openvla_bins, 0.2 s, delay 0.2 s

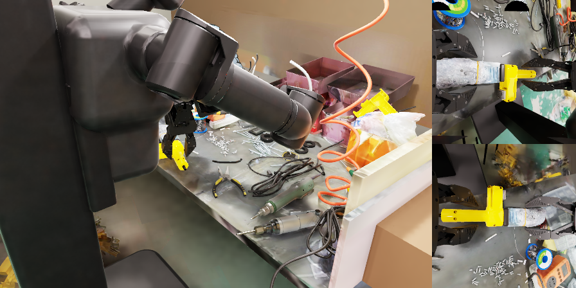R -118 28 1146, -13 63 76, 94 -17 30, 45. L -172 -35 1300, 21 97 -13, -94 16 -30, 70. Camera 602, 0 -88 -47

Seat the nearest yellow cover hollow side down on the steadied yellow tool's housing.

128 120 123 128 128 128 107 127 121 124 128 128 128 184
